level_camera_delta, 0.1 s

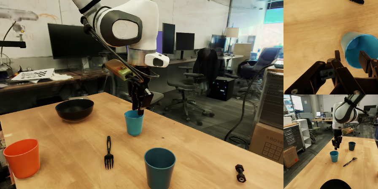R -13 233 545, -7 99 10, -52 -12 85, 35. Camera 351, 0 31 95, 100 -1 0

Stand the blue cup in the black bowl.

R505499502502499500499
